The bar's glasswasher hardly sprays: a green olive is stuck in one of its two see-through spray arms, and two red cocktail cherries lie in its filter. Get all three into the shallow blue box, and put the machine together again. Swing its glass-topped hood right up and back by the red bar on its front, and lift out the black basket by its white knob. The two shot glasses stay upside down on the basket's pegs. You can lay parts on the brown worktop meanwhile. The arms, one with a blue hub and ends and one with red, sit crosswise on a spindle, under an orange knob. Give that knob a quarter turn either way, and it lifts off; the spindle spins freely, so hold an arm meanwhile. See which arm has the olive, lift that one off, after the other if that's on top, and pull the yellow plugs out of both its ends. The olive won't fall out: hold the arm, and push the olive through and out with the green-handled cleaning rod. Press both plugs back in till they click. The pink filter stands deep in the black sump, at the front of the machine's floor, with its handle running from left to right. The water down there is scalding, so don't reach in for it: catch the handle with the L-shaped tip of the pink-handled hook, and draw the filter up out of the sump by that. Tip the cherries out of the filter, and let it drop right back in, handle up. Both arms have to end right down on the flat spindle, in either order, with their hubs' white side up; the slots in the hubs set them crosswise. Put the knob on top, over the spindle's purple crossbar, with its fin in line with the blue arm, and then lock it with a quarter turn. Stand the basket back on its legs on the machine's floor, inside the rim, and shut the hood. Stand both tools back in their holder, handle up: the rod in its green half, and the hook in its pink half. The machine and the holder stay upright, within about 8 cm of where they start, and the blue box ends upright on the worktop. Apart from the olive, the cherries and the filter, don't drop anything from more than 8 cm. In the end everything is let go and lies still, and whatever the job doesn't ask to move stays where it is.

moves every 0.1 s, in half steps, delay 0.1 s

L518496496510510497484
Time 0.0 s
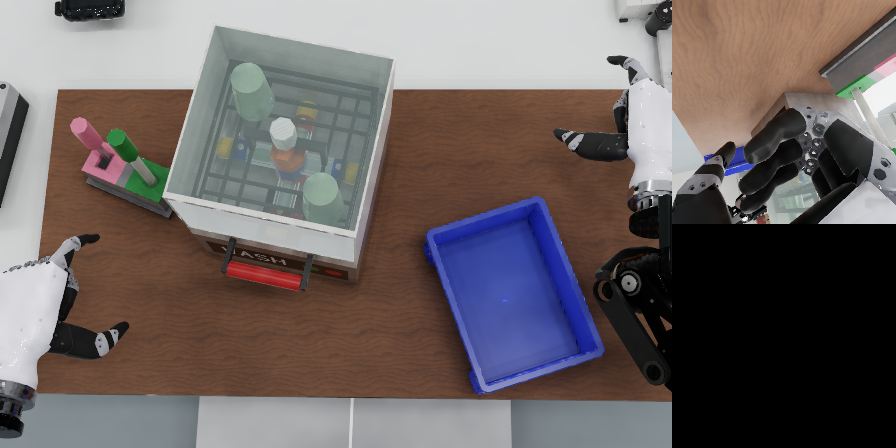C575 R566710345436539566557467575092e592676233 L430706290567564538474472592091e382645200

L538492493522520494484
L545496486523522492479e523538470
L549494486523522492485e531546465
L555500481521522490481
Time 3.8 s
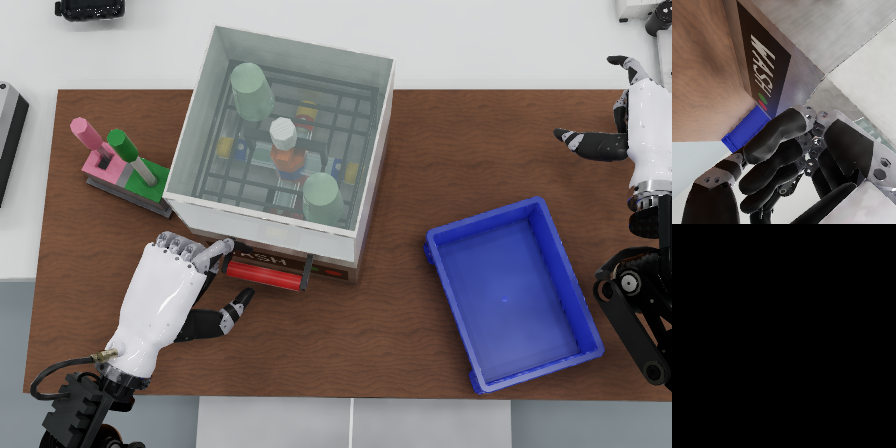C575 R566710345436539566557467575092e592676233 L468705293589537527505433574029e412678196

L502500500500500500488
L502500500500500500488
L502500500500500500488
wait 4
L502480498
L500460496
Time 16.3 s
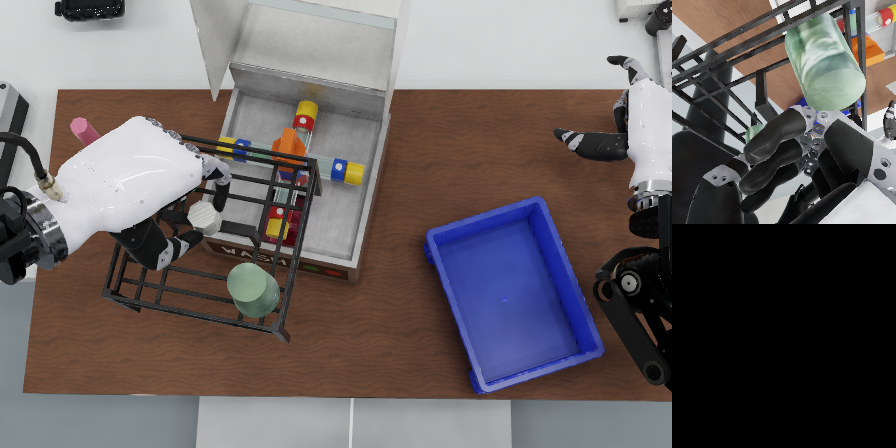C575 R566710345436539566557467575092e592676233 L464662294550584478556487582023e381629232

R487490491497490492494 L444514483498494504490
R474480482497478484494 L436510484498494500490
R483480487499482486500 L443514487498494502490
R481478486497484486494 L439516493498494504490
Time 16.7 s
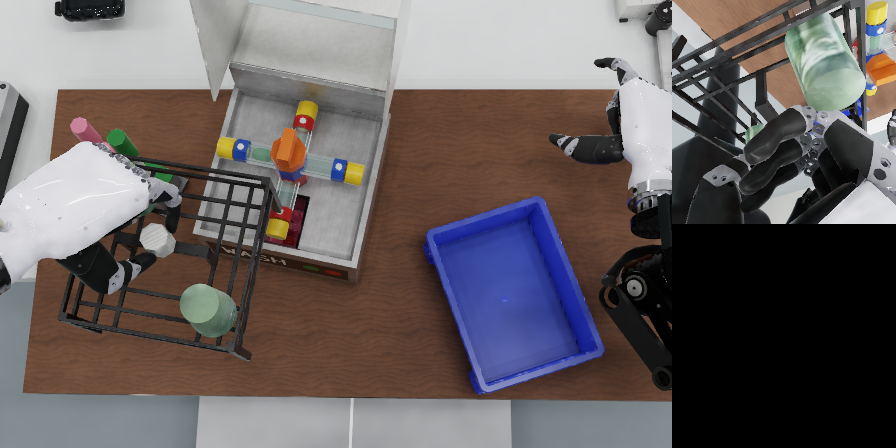C575 R562708343433544559548465580088e595674232 L454663290551584479554488583023e378618220

R470472479494478482494 L433514494498494502490
R477474484499482486500 L442514497498492504490
R476474482499482486495e514488497 L442520499498494504490
R466472475494478482494 L436522502500496500490
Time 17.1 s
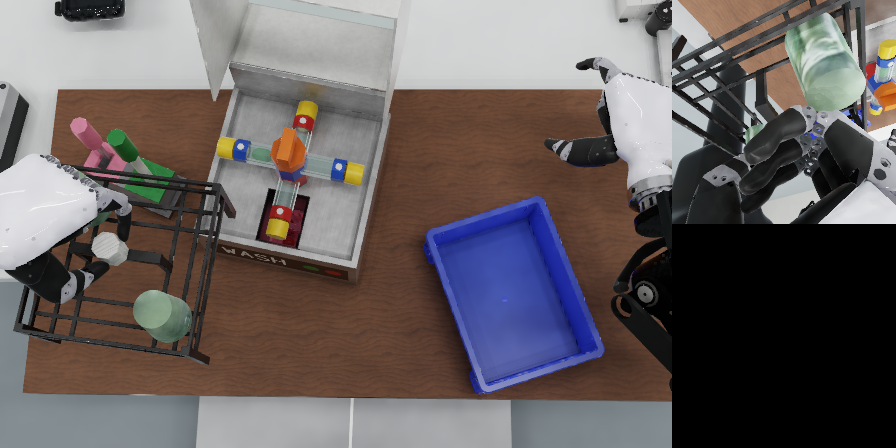C575 R557703340430553549533463587081e599670233 L443666289551584480551489585023e379607213

R474472482497484488500 L444518503
R470468481499482486495 L450522502500494502490
R459464471496476482495 L444532505
R470470481499482488500 L458524506
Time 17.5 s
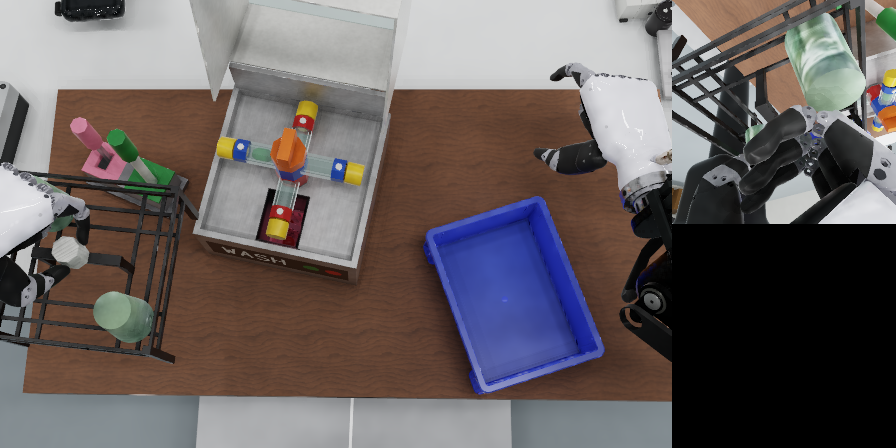C575 R550698334430562537516464592073e602667233 L432671290551584482549489587023e380603211

R472470480497482486495 L472532506500496500490
R461466471494476480494 L476548506
R468466483499484488500 L482538504
R470470481499484488495 L492540505
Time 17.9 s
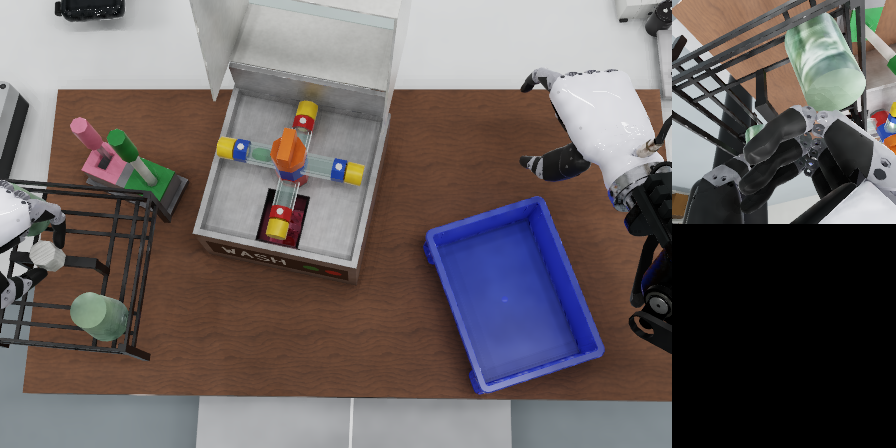C575 R543691330433570525499465594067e604662236 L424678291550585483547490588023e379606212

R459466469496476482495 L492556505
R470468481499482488500e495492516 L498542502
R470470483499482486500e492492521 L502540504
R460468473494478482500 L500552504500498498490
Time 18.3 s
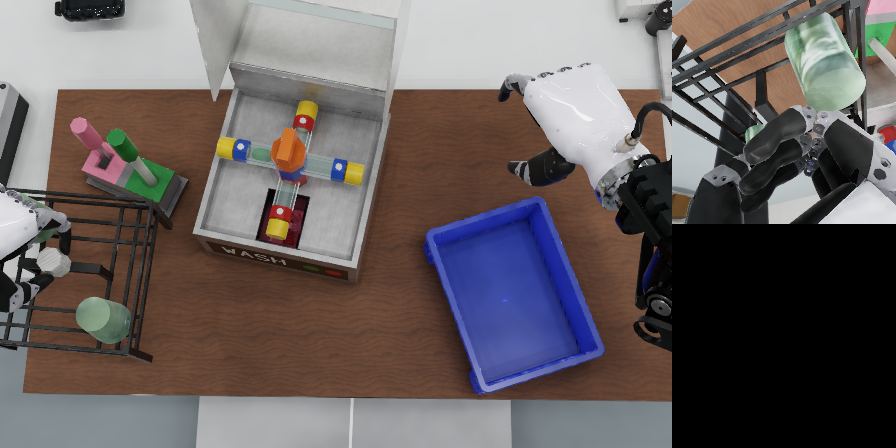C575 R537686325438577515483468593062e604659240 L423687291550585483547490587023e378613214

R468470483499484490500 L504540502
R475474486499484490500 L506528501
R472478480497482486500 L502530502
R471472485499482488500 L504530502
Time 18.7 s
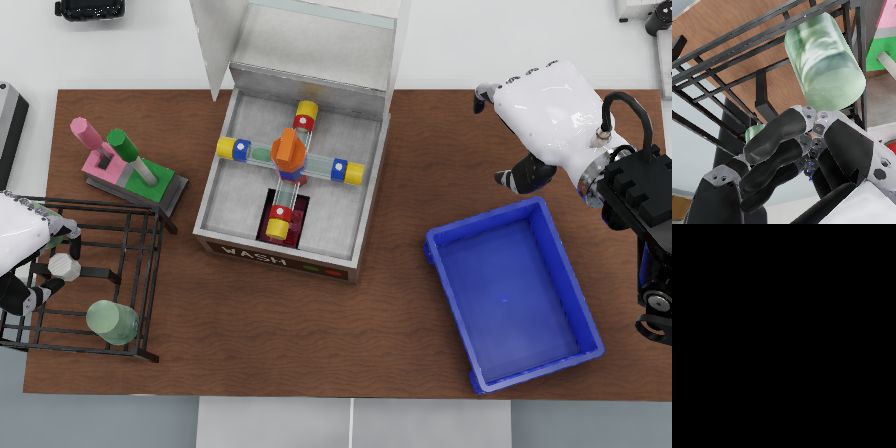C575 R531681320445583504468474591062e602655245 L422696291551585483547490588023e377620215

R481486492499488494500 L504516502
R487488493499490494500 L504512502
R487492491497490492500 L502514502
R485488493497490492500 L502514502
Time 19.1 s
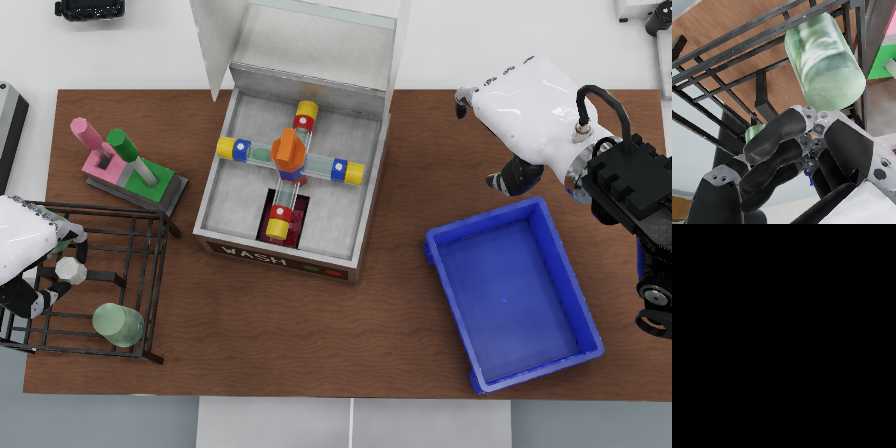C575 R527678318450586499458477588062e601652248 L423699291551584483547490588023e377623215

R487492493497492494500e501470516 L502510502
R490492495500494496500e505466512 L502508500
R498492498501496494500 L502506500
R496492498500494496500 L502506502
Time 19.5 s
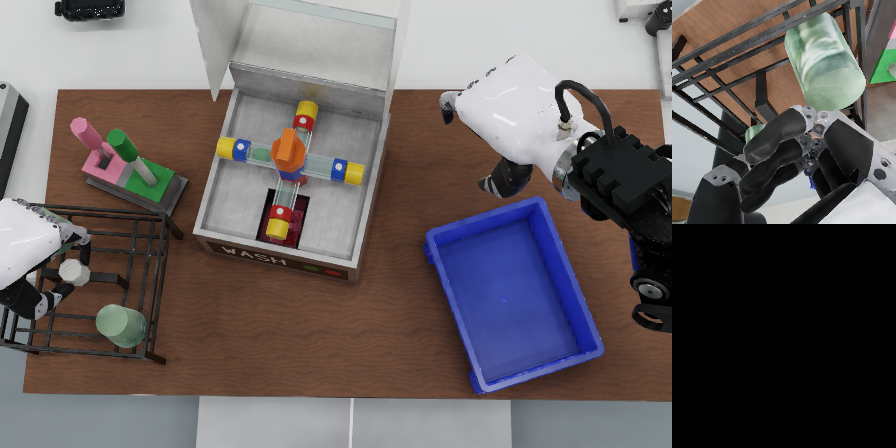C575 R525676317453588495452480586062e600647251 L423701291551584483547490588023e377625216

R496494496498494496500 L502506502
R496494496499494494500 L502506502
R494496497e503470508
R496498498e504474504
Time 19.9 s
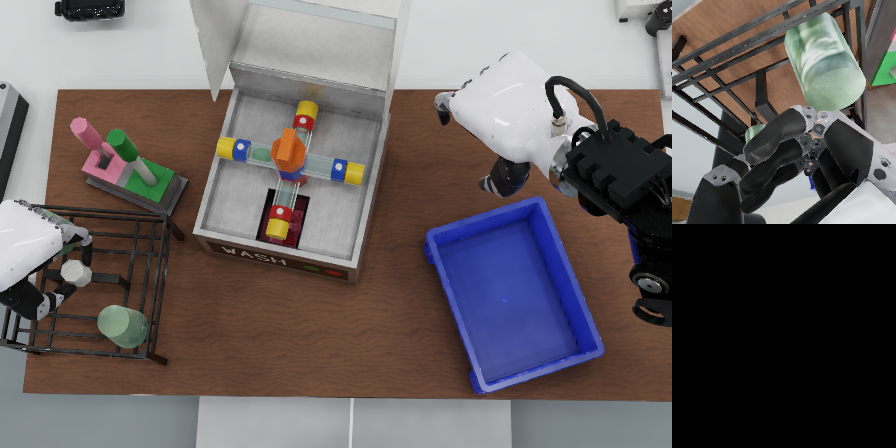C575 R523675316456590492448482584062e600645252 L423703291551584483546490588023e377626216

R504498504
hold
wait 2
R477494494503494506500 L500500500500500500526
R451488488507488511500 L500500500500500500526
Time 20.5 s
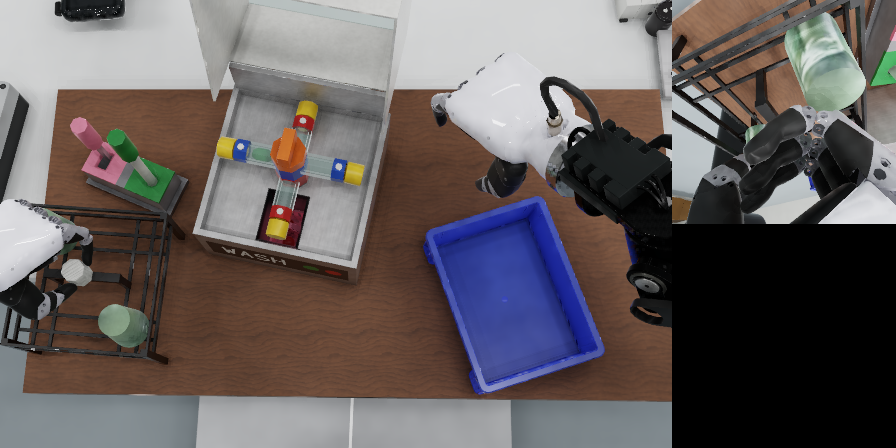C575 R523675316456590493448481583062e600643253 L423703292551584483546489588023e377626216

R436490482507486513500 L504476500498498498517
R436492482507486511500 L510450499496496496505
R436496484507488509500 L523440512493490495500
R434500486505488510500 L536444521490484495500
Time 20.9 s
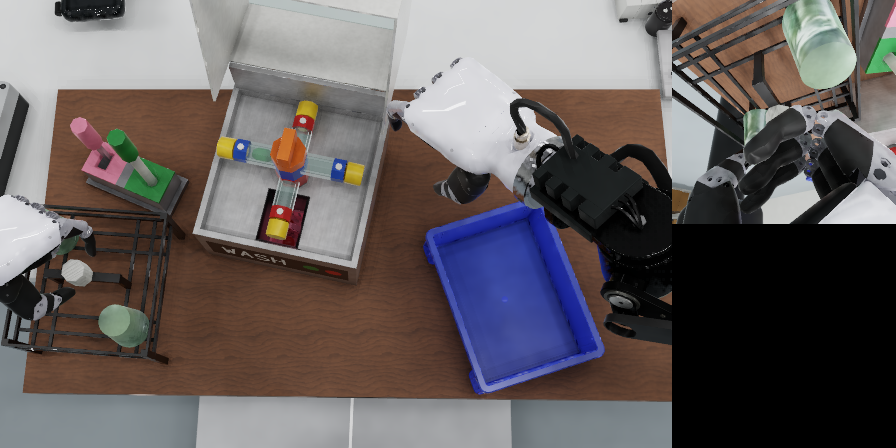C575 R511672313449586494443472577062e598645255 L425697292554582482543491590038e377623216

R457502490503492506500 L529462515494490497500
R466508497 L536470519493492495500
R460512504 L547470528489486491500
R456512502500500500500 L557466531491488489500
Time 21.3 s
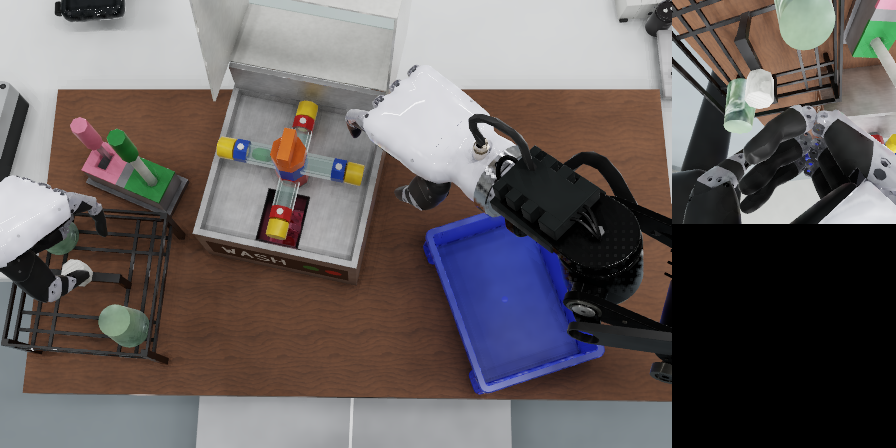C575 R502673312447585494441469574062e592648258 L431690296559579482533497594038e377622217

R458512506500502498500 L559474533491488489500
R459514510500504496500 L565478536491486489500
R461516509500504496500 L567476536491488489500
R461518511499504494500 L569480536491488489500
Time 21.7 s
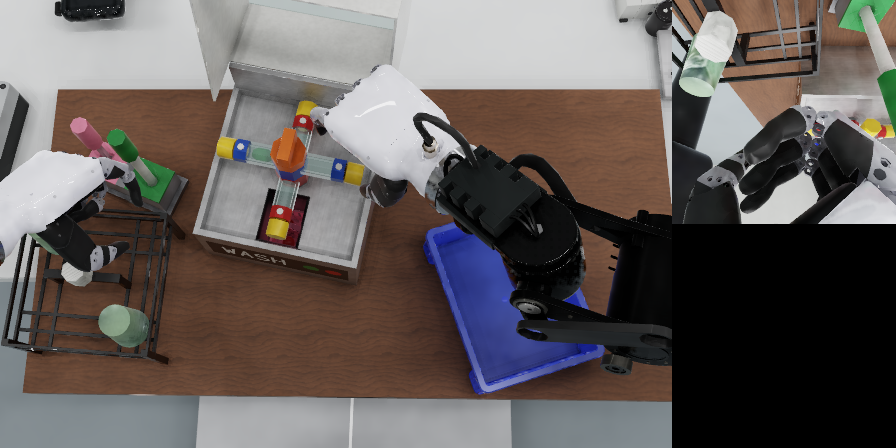C575 R494676314448585495442470576062e584650262 L442686302566573482522504597039e379630224

R463522515497506492500 L570486540489486489500
R465520515497506492500 L567490536489486489500
R471520517497506494500 L565494536491486489500
R475518516497506494500 L561502535489486489500
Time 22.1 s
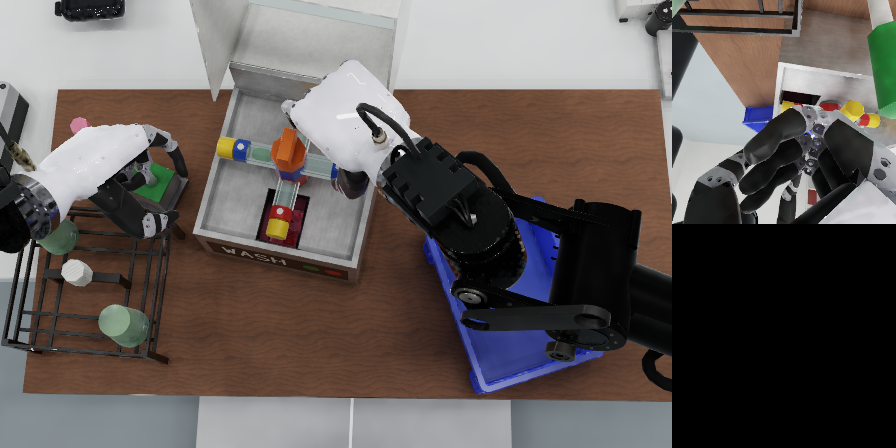C575 R487680318452588496445473579062e575651266 L454685310572567485511511599039e384639235

R481516514497506494500 L555504529491488489500
R486510505 L538500519495494492500
R490510505 L529504511493494495500e512488527
R493510507500502498500 L525508512493492495500e510482527
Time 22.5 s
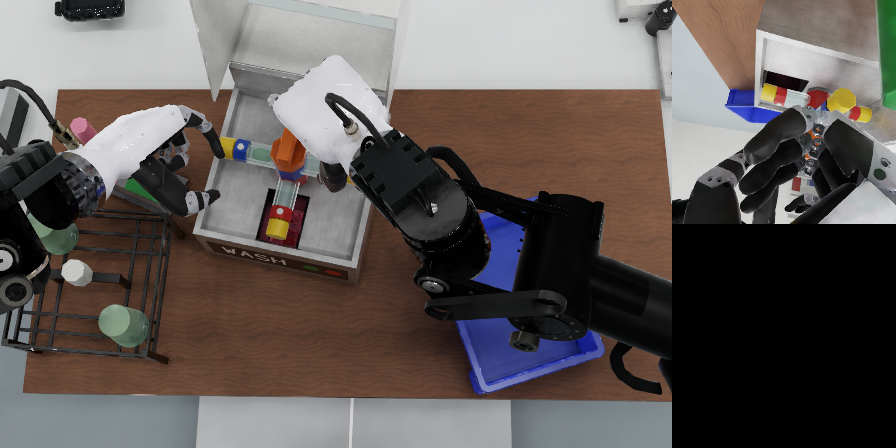C575 R484683320455589497447476581062e569651267 L463687314577562486504517598039e390645243

R490508505498502496500 L518498521500494496500
R490506505 L517502513498496496500
R492504503 L515504509496496496500
R494504503500502498500 L513504507496496496500e503480516
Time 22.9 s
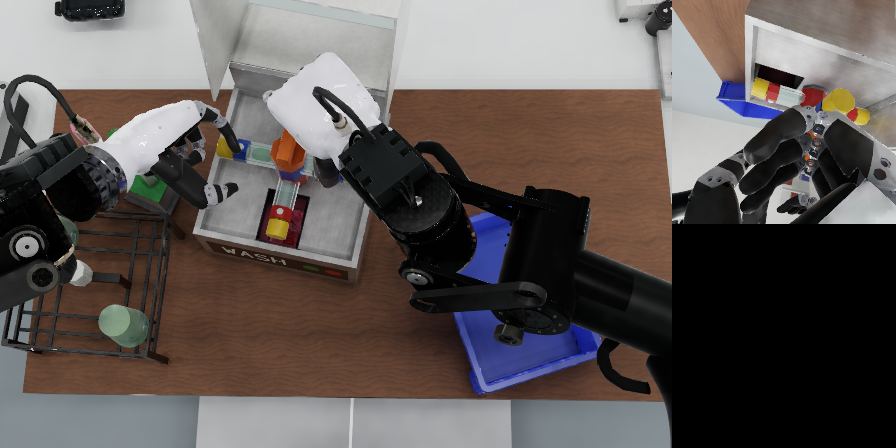C575 R483685322456590496447478582062e567651268 L466688317579560488500520598039e392643247

R496502500 L508502503e499470514
R496504500 L499490512
R496506502 L501498508502496500500
R494506503 L505506506498496498500
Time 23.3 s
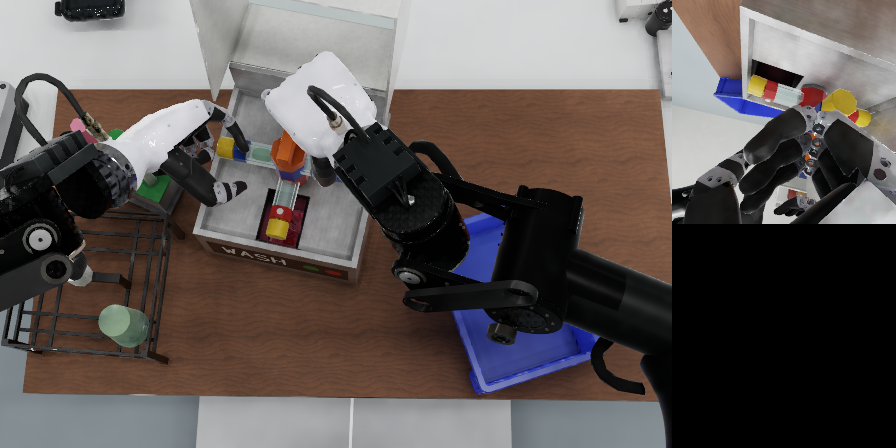C575 R483685322457590497448478583062e565651268 L468689318580558488499521598039e392640249

R494506503500502498500 L508508503e503480512
R494504501 L504504502e499472512
R496502498 L497484510
L496492504
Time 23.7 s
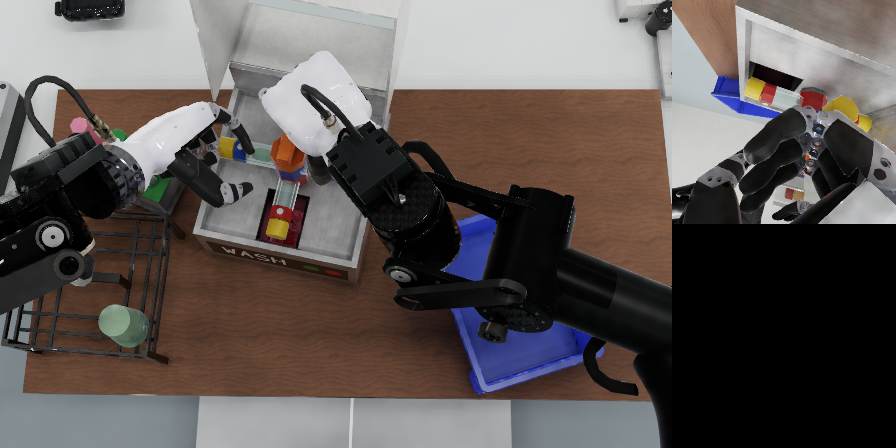C575 R482686323458591497449478583062e564651268 L469690318581558488498523597039e393638251

hold
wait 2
R498510498
R496518498
R494520497
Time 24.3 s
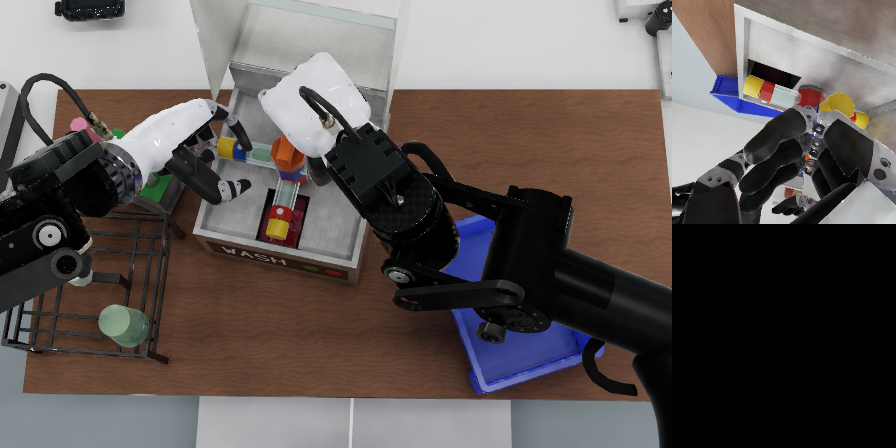C575 R482687323458591497448479583062e564651268 L469690318581558489498523597039e393637251

R496516496
R496510498
R496510500
R496512498
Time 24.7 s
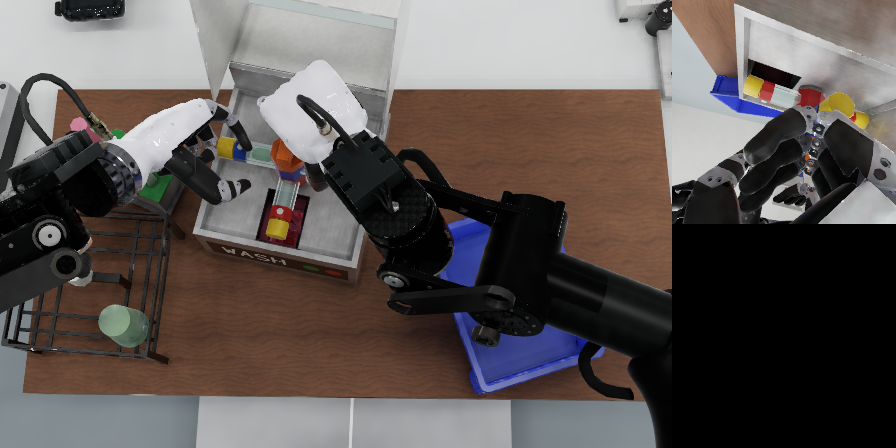C575 R481690323458591497448479583062e563653268 L469690318581558489498523597039e393637251

R496516498
R498512498
R498506498500498502472
R498500500500498502472
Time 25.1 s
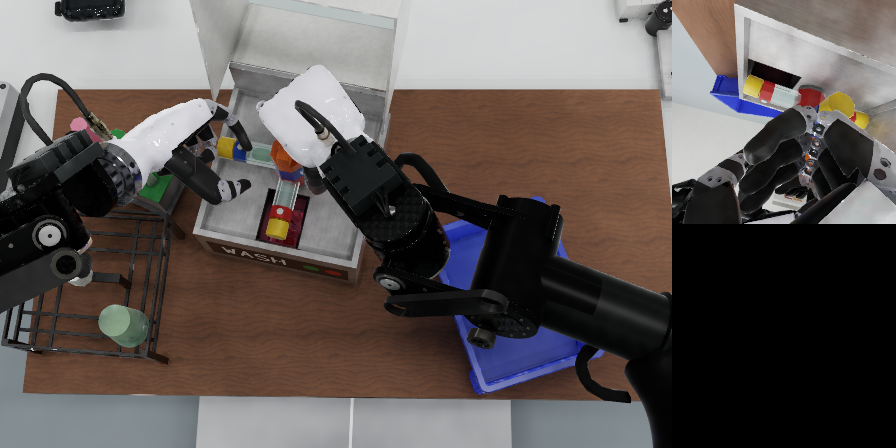C575 R480692322458591497448479583052e563653267 L469690318581558489498523597039e393637251

R502500502500500500492
hold
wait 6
R502500502500486500500
R502500502500474500500
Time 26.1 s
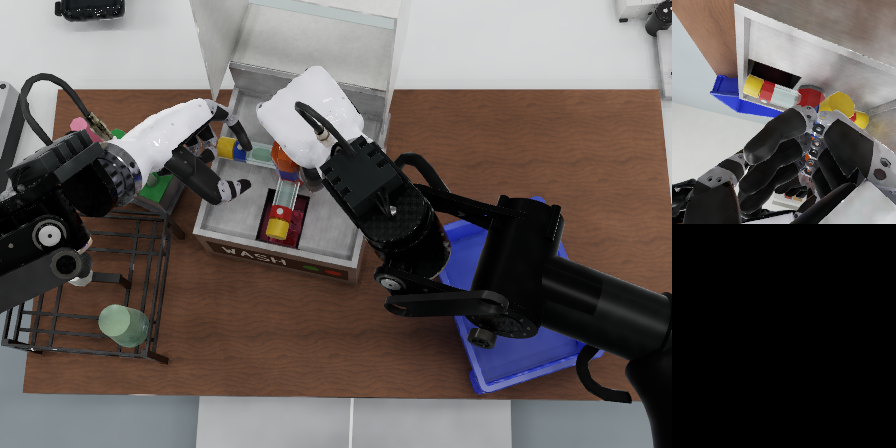C575 R480692322458590496446479581036e564653267 L469690318581558489498523597039e393637251

R502500502500470500500
R502500502500468500500
R502500502500468500500
R502500502500468498500
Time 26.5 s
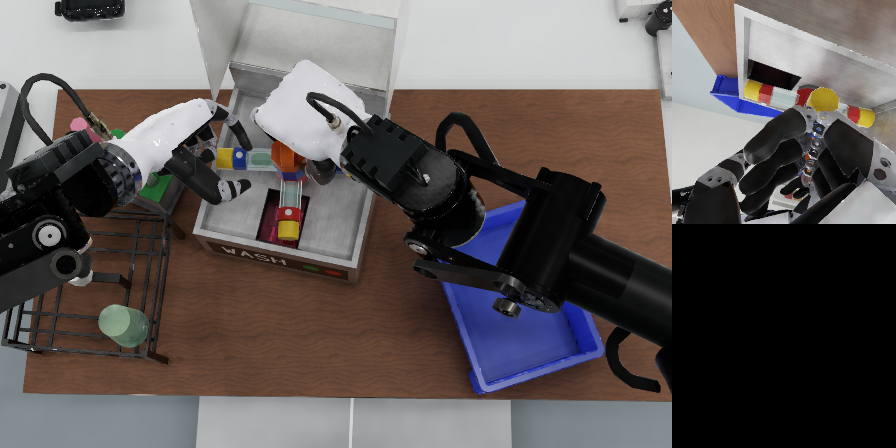C575 R480692322459590486429478567036e568648268 L469690318581558489498523597039e393637251

R502500502500470498500
R502500502500470500500
R502500502500468500500
R502500502500468500500
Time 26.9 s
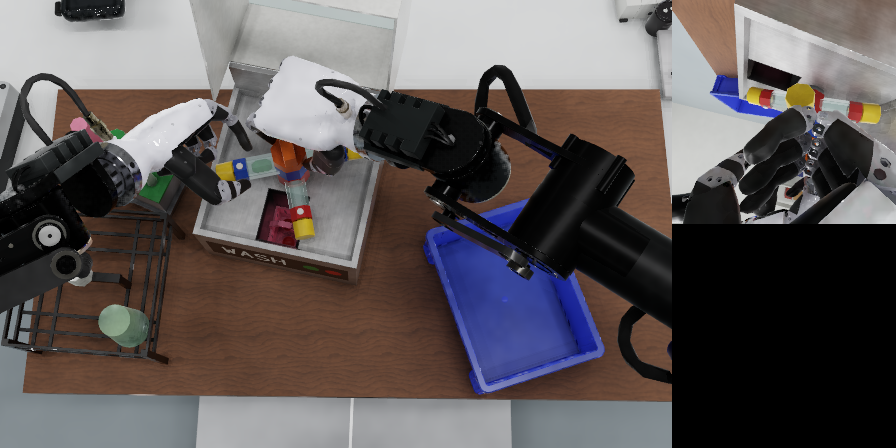C575 R480692322464590477415478548036e568643270 L469690318581558489498523597039e393637251

R502500502500468498500
R500500502500468498500
R500500502500482500500
hold
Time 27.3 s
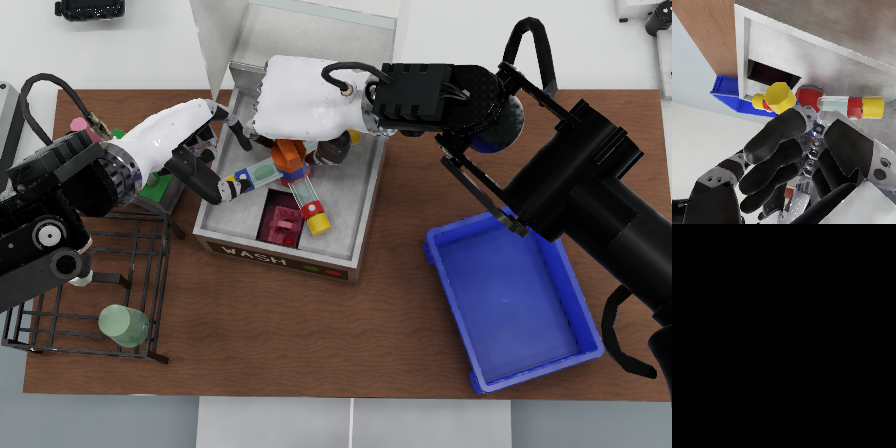C575 R480692322470590469407479529036e563640271 L469690318581558489498523597039e393637251

hold
hold
R500502502 L506514501500504500500
L512526501500506500500
L512528499498506500500
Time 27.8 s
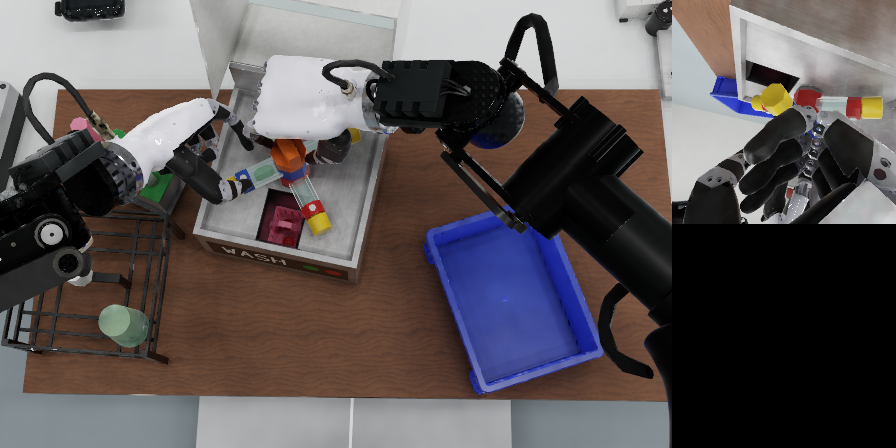C575 R480692322470590469406478528036e562640271 L470691319581558488499522598039e393638251

L510524497
L504522500e505492508
L504520498e503488508
Re498488502 L501506506
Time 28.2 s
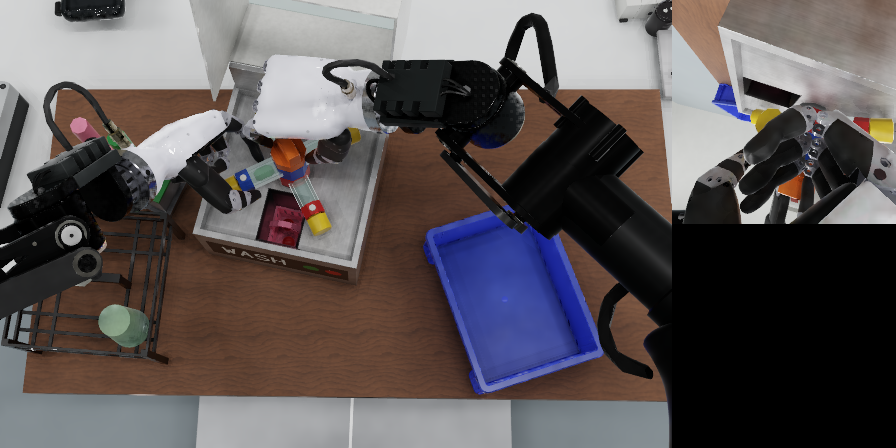C575 R480692322470590469406478528036e562640271 L471696318580557485502524597039e394639252

Re498486502 L498508504
L500508502
L502510500
L502512498
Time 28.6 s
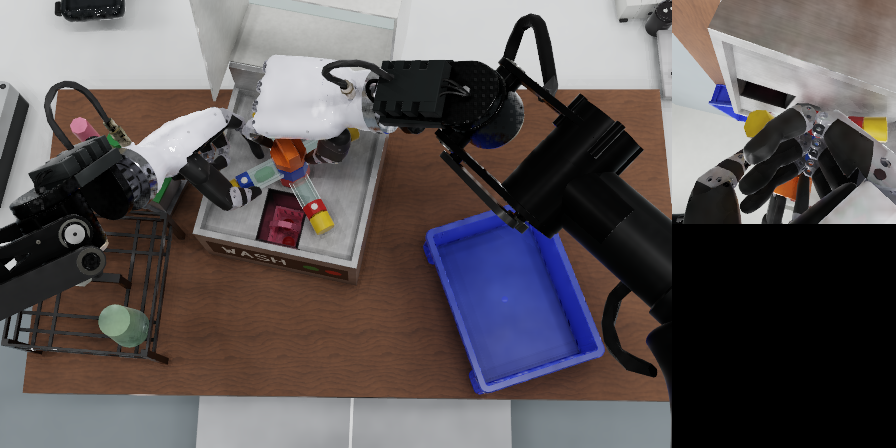C575 R480692323470590469406478528036e562638271 L471697319580558486501523597039e395638253

L500516498e503492506
L500512498e503488506
L501496506502502500460
L498498504502502500460
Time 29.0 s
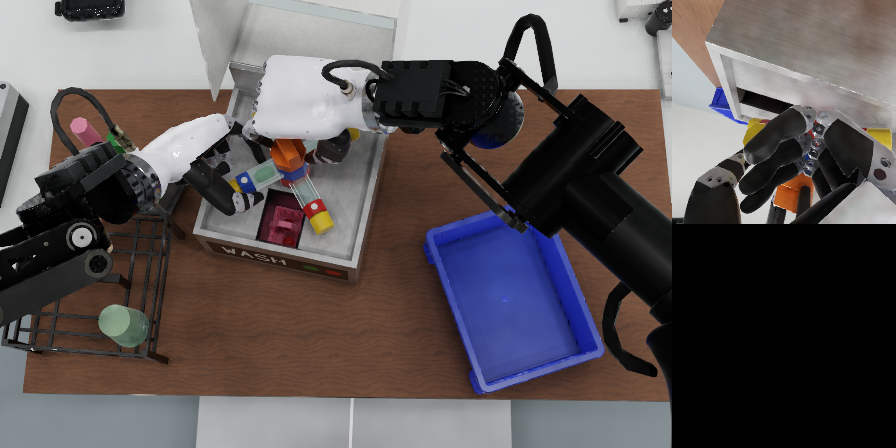C575 R480692323470590469406478528036e562638271 L471699318580557485502523597034e395637254

L498500502500500500475
L498500500500500500475
L498500500500500500475
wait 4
R500502500500510498500 L500500500500498500490
R500502500500520498500 L500500500500496500490
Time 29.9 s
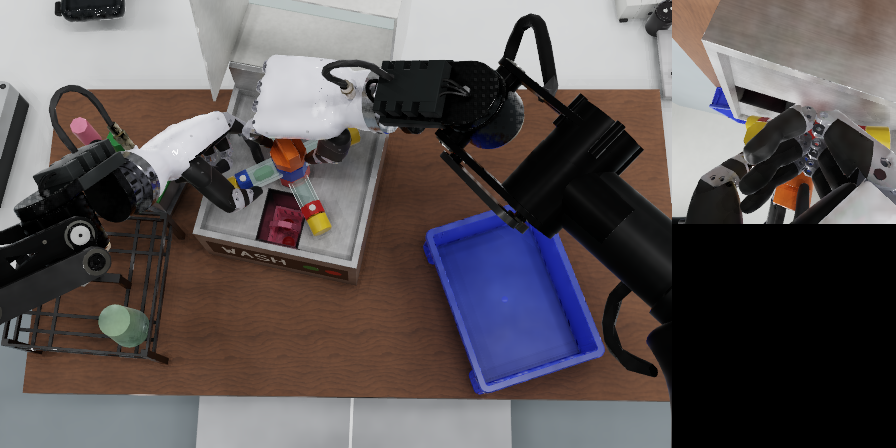C575 R480692323470590469407479529036e563638271 L471699319581557485502523597029e395637254

R500502500500524500500 L500500498500494500490
R500502500500526502500
R500502500500528500500 L502500498500496500490
R500502500500528500500 L502500498500494500490e501486506
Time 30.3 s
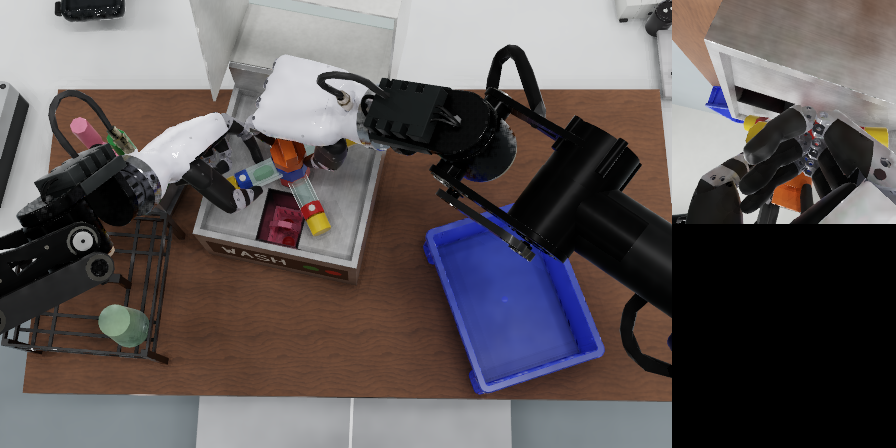C575 R480692322465590475413479545036e567640271 L471699319581557488499522597028e395637254

R500502500502528500500 L502500498500494500490e503484508
R500502500500528500500 L502498498500496502490
R500502500500530500500 L502500496498496500490
R500502500500530500500 L504500496498496500490
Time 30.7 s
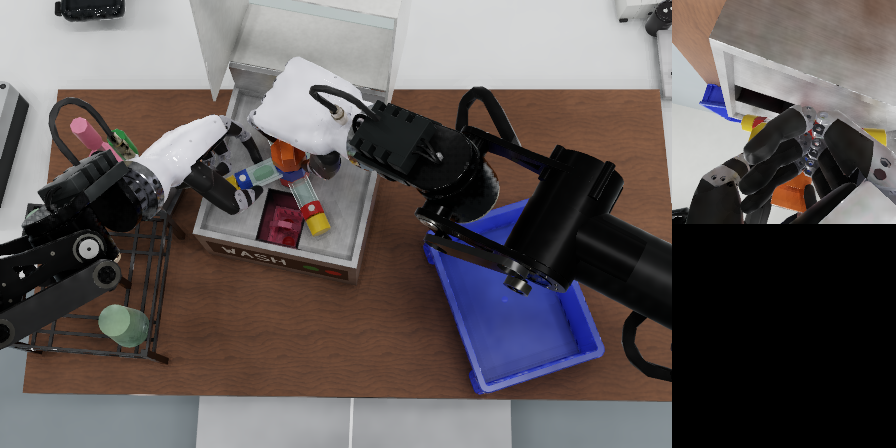C575 R480692323461591483424479562035e568643270 L471699318581557491495522597027e395635254

R500502500500528500500 L504500496500496500490
R500502500500528500500 L504500496500496500490
R500502500500528500500 L504500496500496500490e505482510
R500502500500526500500 L504500496500496500490e505476512
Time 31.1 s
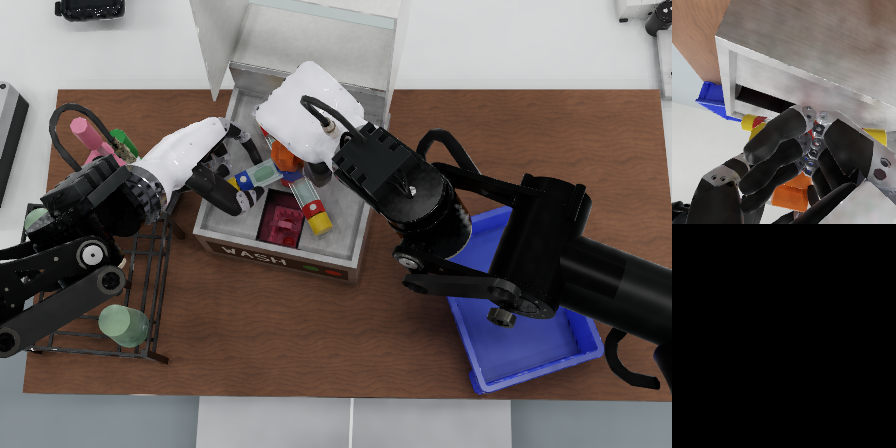C575 R480692323459591492439479576035e566647269 L471699318582557494491522597027e395635254

R500502500500524500500 L504498498500496502490
R500502500498524500500 L504498496
R500502500498514500528 L504500496
R500502500498506502528
